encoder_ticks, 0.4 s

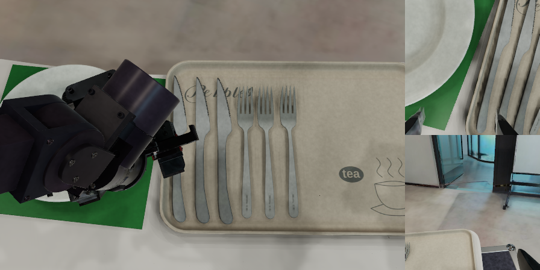R joints -2 2 0 0 3 2, 247 -319 228, 99 -8 -8, -9 -100 -4, 88. L joints -40 107 65 -26 -12 -56, 328 61 89, 37 -8 -92, 27 -94 19, 59. Camera 73 -23 678, 45 0 -89, 1 -100 0
2023,2065,2047,2052,2083,2076,88,1588,3270,2792,1756,1909,1417,59

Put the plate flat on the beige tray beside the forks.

2023,2065,2047,2052,2083,2076,88,1869,2926,2307,2242,2152,1335,80
